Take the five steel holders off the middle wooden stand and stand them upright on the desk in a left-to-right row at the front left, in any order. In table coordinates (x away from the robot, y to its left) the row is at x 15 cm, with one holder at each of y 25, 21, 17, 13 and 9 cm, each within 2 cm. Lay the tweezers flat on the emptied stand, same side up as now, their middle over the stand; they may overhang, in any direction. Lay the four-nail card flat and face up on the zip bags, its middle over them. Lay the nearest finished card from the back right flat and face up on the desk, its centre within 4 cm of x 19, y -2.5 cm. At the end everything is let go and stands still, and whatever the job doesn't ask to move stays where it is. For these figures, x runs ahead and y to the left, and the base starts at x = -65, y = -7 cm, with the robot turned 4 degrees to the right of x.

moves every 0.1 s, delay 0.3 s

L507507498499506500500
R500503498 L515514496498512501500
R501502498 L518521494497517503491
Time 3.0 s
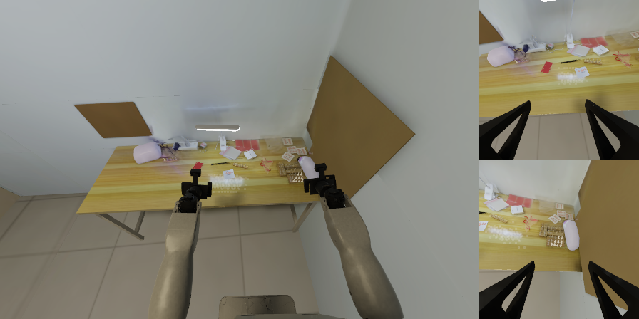C550 R585678364508557582599484502089e578653211 L442680363496559581599511497089e448653211 E500551

R501502499 L517525493496518504491
L517526492495519504489
L517525493496519503494
L517523496497519503491
L516524495497519504495
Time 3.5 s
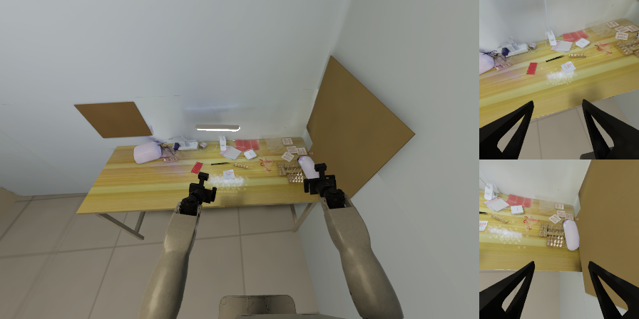C550 R585678364508557582599484502089e578653211 L451686361512561578597511476080e439652210 E500551

L518524495496519504491
L517523495497519504494
L516522496497519503491
L516523496497519503495
L516523496497518503491
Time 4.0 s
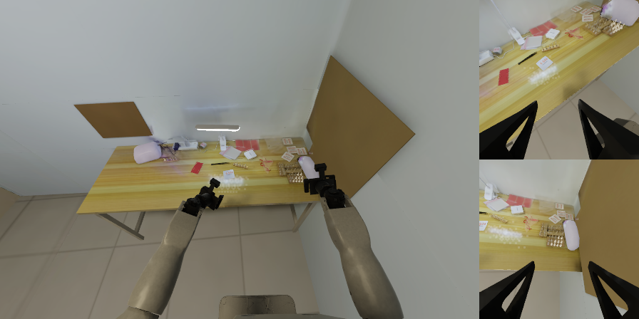C550 R585678364508557582599484502089e578653211 L463697358535567566583511445067e426649216 E500551

L517523496497519503494
L518523496497519503491
L517523497497519504495
L517522498497519503492
L518522498497519503494
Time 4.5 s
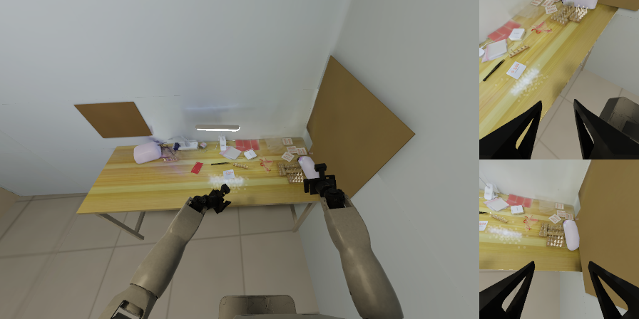C550 R585678364508557581599484502089e578653211 L476710354554572544556509418051e420645228 E500551

L519522498497518503491
L521520498497518502494
L517512499498512501500
L513511500498509501495
L512511499499510501495
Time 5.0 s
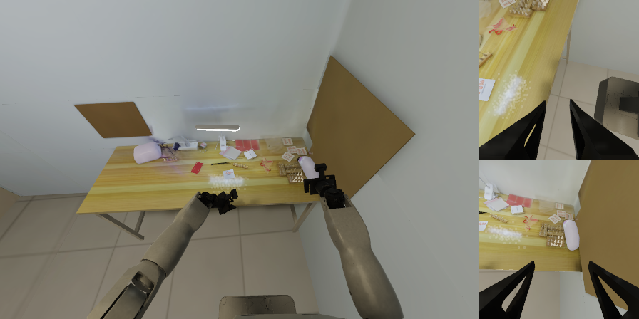C550 R585678364508557581599484502089e578653211 L485721351561577521525506403037e422642241 E500551

L510516495498511502500
L511510497498508501500
L510507499499507501495
L508507498499506501495
L506508497499505501500
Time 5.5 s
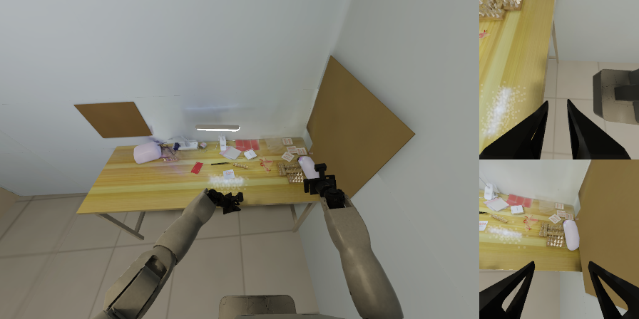C550 R585678364508557581599484502089e578653211 L491727350562578507508503400031e428641250 E500551

L506508496499505501500
L506508496499506501500
L506508497499506501500
L505505498499503500500
L503502499
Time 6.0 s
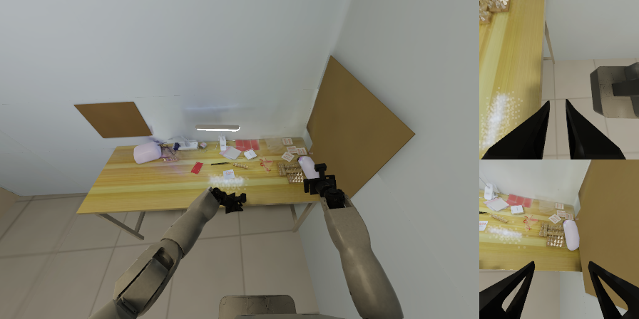C550 R585678364508557581599484502089e578653211 L495729349562578500499501400026e432640255 E500551

L501502498
L499504497
L500503497
L500502498
hold
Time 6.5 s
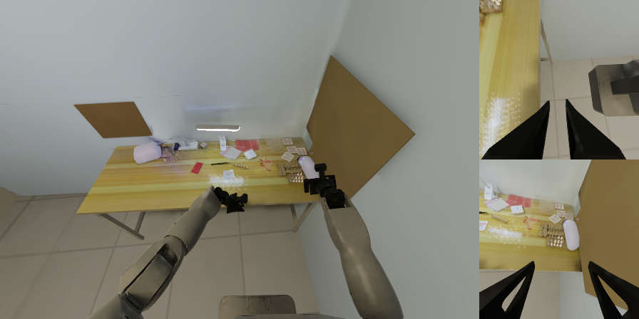C550 R585678364508557581599484502089e578653211 L496730349562578498496501400026e435639257 E500551

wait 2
B505501500
B510501500
B515502500
B518503500
B520504500
B520504500
B520504500
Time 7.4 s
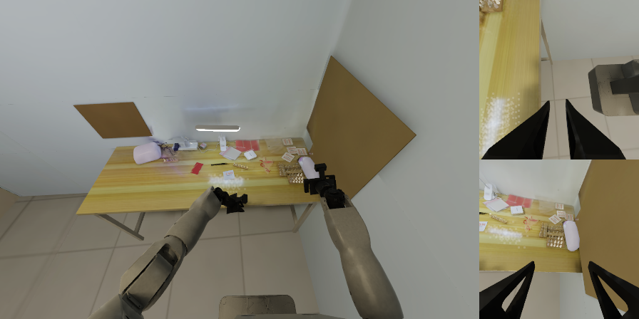C550 R584676366507557582599484503089e579652213 L495729350562578498497500400026e435638258 E500551

B520504500
B520504500
B520504500
B520504500
B520504500
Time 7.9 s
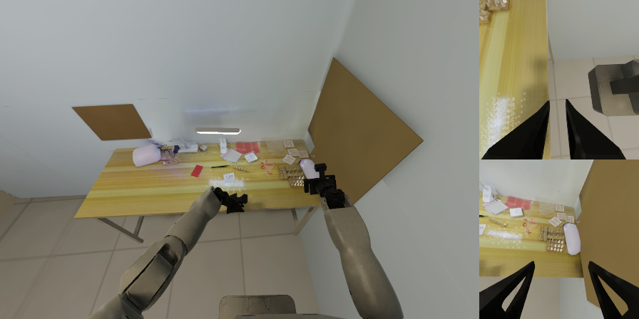C550 R586679365507557582599484503089e581654212 L497732349562578498497500400026e437640257 E500551

B520504500
B520504500
B520503500
B520503500
B521503500
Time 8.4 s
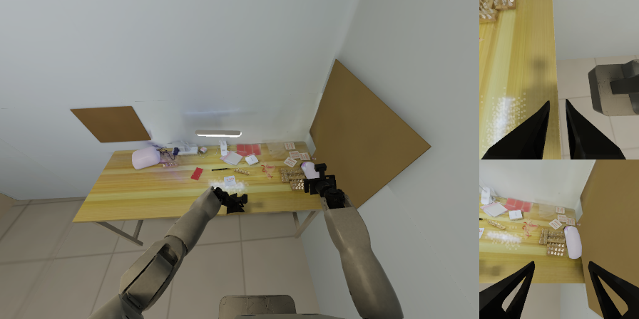C550 R588675368507557582599484502089e583651215 L499728353562578498496500400026e439637260 E500551

B521504500
B521504500
B521504500
B520504500
B520504500
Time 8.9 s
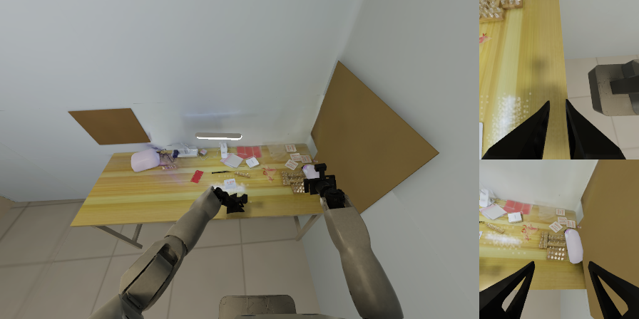C550 R587677366507557582599484502089e582653213 L499730351562578498496500400026e438639259 E500551

B520504500
B520504500
B520504500
B520504500
B520504500
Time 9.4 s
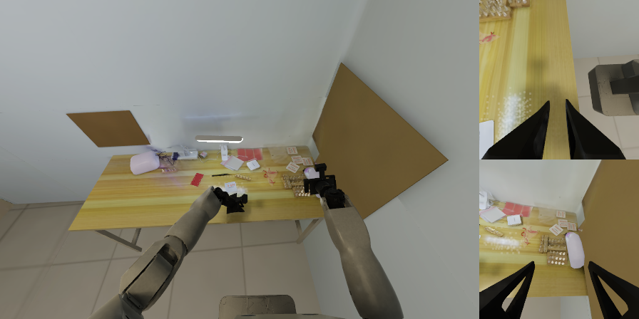C550 R586678365506557582599484504089e583654212 L497731349562578499497500400026e438640256 E500551

B520504500
B520504500
B520504500
B520504500
B521504500
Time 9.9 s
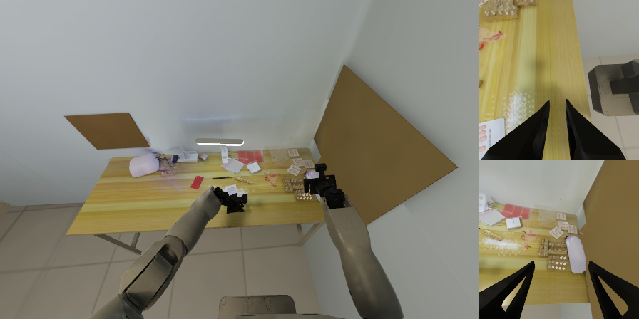C550 R587678368507557582599484503089e582654215 L498731352562578498497500400026e438640259 E500551

B521504500
B521504500
B520504500
B520504500
B520504500
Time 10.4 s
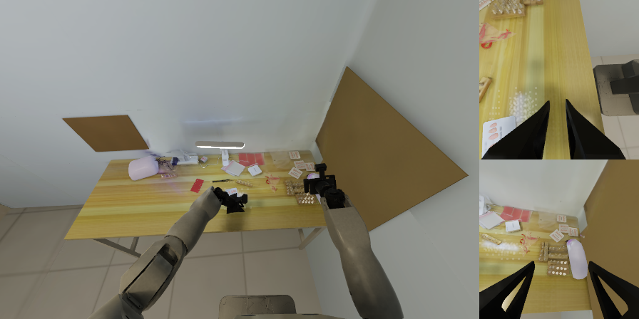C550 R585677367506557582599484503089e581652214 L496730351562578498497500400026e437638258 E500551

B520504500
B520504500
B520503500
B520503500
B520503500
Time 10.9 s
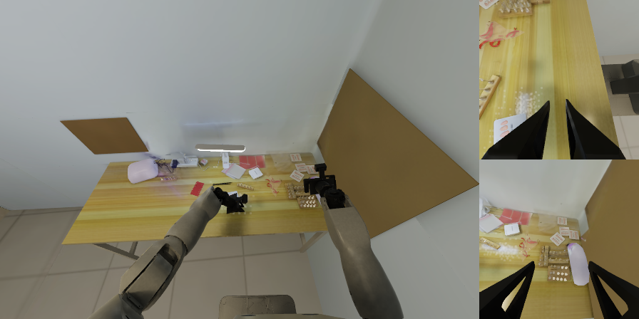C550 R585678365506557582599484504089e582653212 L496731349562578499498500400026e437639255 E500551

B521504500
B521504500
B521504500
B520504500
B520504500
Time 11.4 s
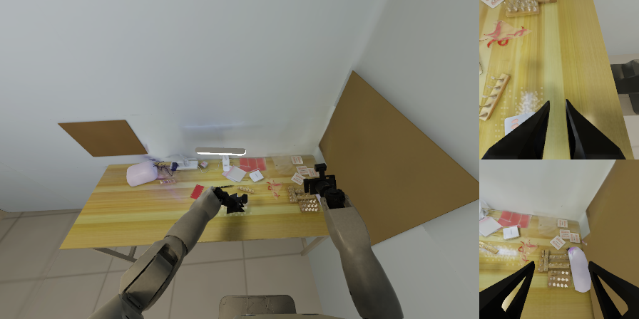C550 R585676367507557582599484503089e581652214 L497729351562578498497500400026e437637258 E500551

B520504500
B520504500
B520504500
B520504500
B520504500
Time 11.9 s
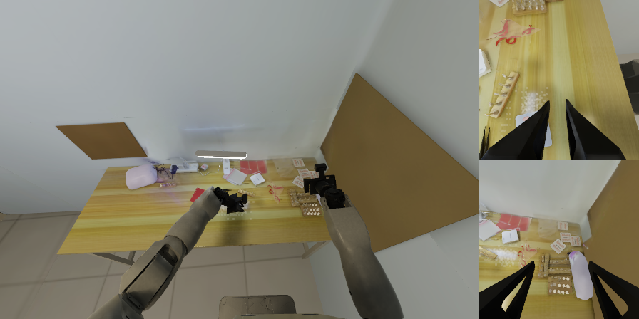C550 R586681367507557582599484503089e581657214 L497734352562578498496500400026e437642259 E500551

B520504500
B520504500
B520504500
B521504500
B521504500
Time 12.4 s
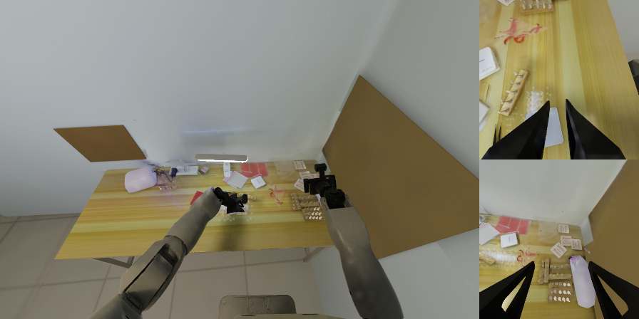C549 R586676366507557582599484502089e580652213 L497729350562578498496500400026e437638258 E500551

B521504500
B520504500
B520504500
B520504500
B520504500
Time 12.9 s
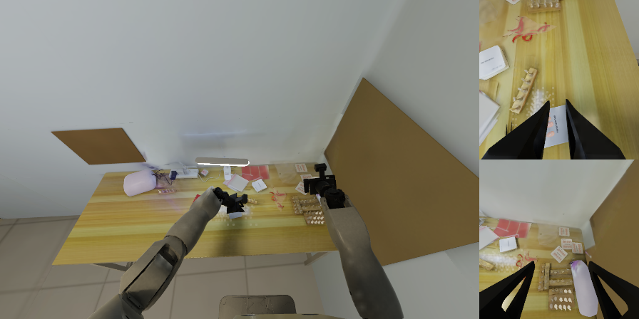C550 R585681367506557582599484503089e581656214 L496733351562578498497500400026e436642258 E500551

B520504500
B520504500
B520504500
B520503500
B521503500
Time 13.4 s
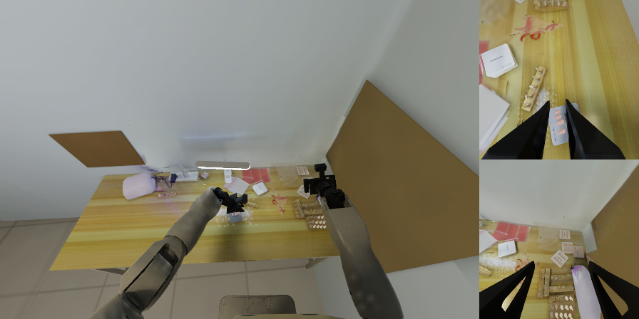C550 R587674365506557582599484503089e583650213 L498727349562578498497500400026e438636256 E500551

B521503500
B521504500
B520504500
B520504500
B520504500
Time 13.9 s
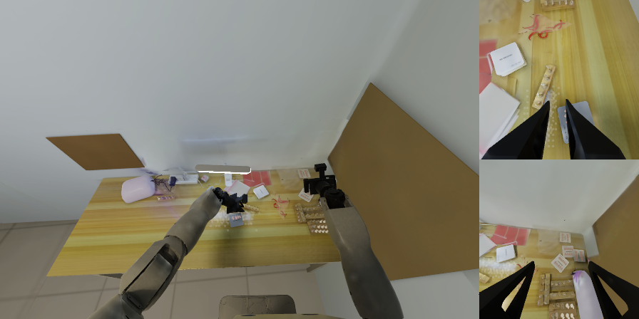C550 R586677366507557582599484503089e581652213 L497730350562578498497500400026e437638257 E500551

B520504500
B520504500
B520504500
B520504500
B516503500
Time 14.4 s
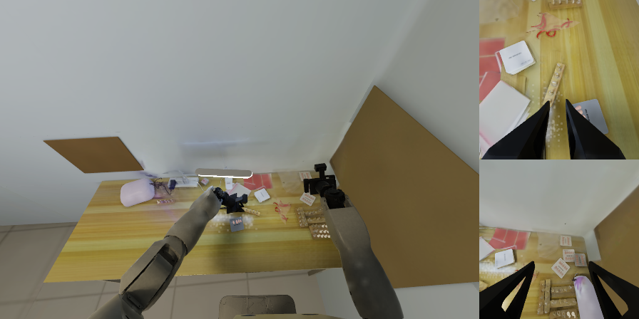C549 R585677367507557582599484503089e581652215 L497730352562578498497500400026e437638259 E500551

B511502500
B506502500
hold
hold
hold
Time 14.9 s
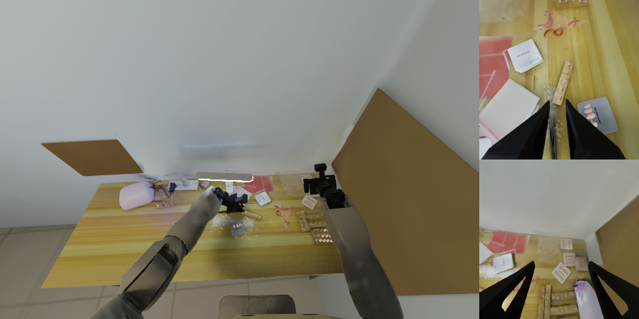C550 R585677364507557582599484503089e581653211 L497730349562578498497500400026e437639256 E500551

hold
L501506498500501501500
L501512497500502501500
L503516496
L506514498501501501500
L505507500
L506506500
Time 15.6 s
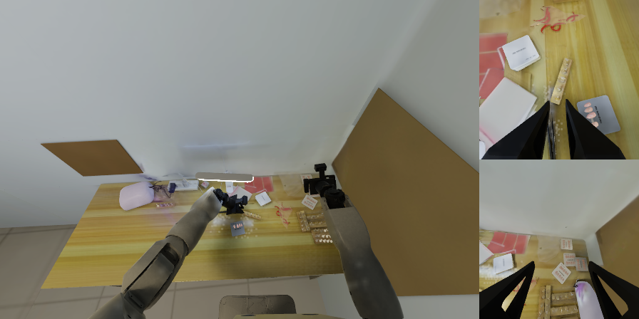C550 R585677364507557582599484503089e581653211 L496734347561579497495500400026e438639256 E500551

L505507502
L504506502
L504502501500500500473
L503500501500500499473
L500500501500500500487
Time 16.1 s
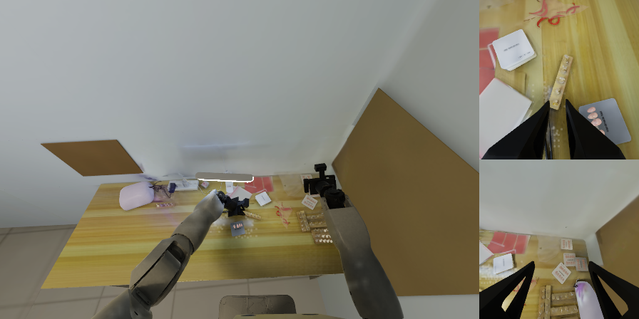C550 R585677364507557582599484503089e581653211 L498739347560580497494500400026e442639258 E500551

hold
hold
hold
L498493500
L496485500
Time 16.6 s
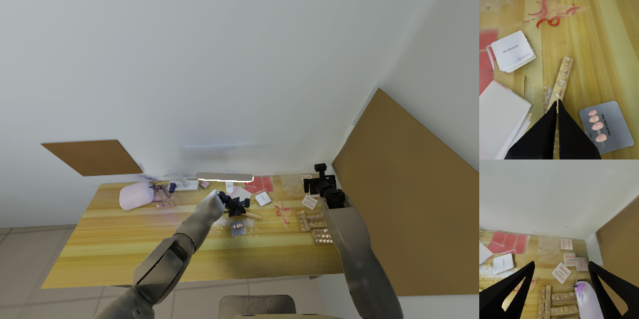C550 R585677364507557582599484503089e581653211 L499739347561579497494501400003e443639259 E500551

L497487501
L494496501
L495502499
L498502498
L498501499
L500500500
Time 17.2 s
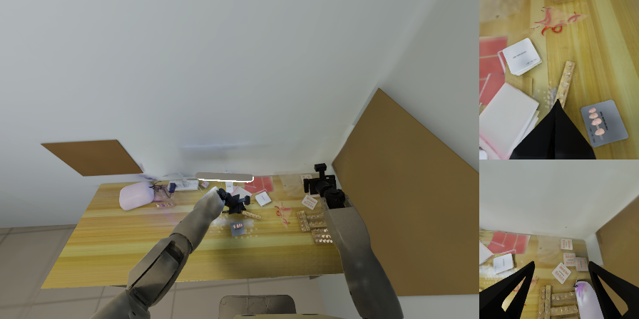C550 R585677364507557582599484503089e581653211 L499734349561579498494502400000e440639258 E500551

hold
hold
hold
L500500500500500500530
L500500500500500500530
L500500500500500500523
L500500500500500500505
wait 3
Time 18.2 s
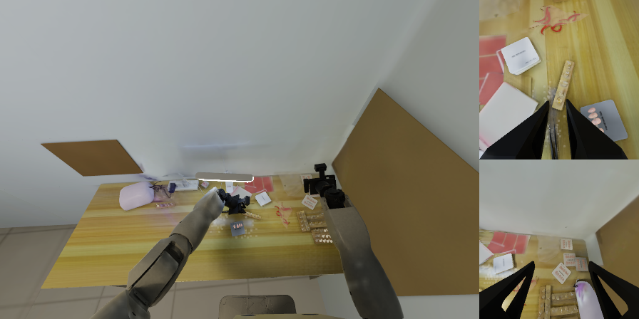C550 R585677364507557582599484503089e581653211 L499734348561579497494502400028e440639258 E500551

L501503500
L502506500
L503508500
L506505500
L508503500
L507503502
L505504502
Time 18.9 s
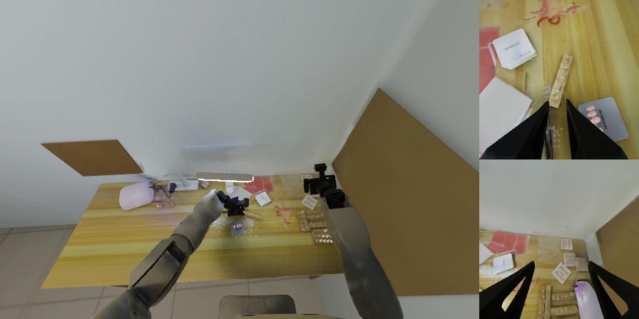C550 R585677364507557582599484503089e581653211 L498738347560580497495500400028e442639258 E500551

L504502501
L504499501
L502498501
L502498502
L501499502
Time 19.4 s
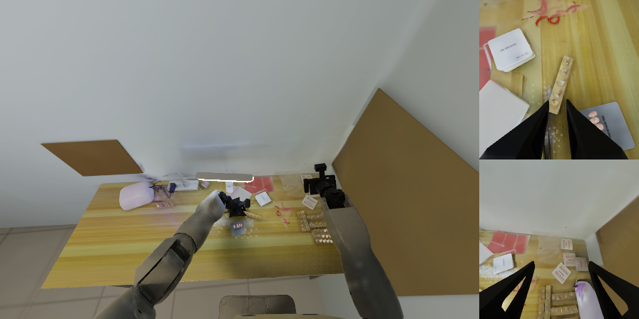C550 R585677364507557582599484503089e581653211 L499740347560580497495500400028e444639259 E500551

L501499501
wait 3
L500499501500500499491
L500498503500500499491
L501498502500500500474
L501499501500500500480
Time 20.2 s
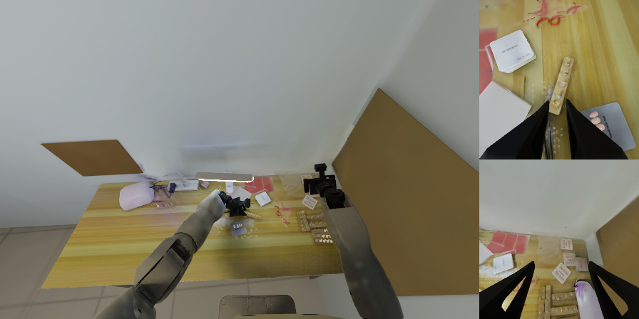C550 R585677364507557582599484503089e581653211 L500739347561580497494500400027e444639259 E500551

L500499501500500500492
hold
hold
hold
L497499499
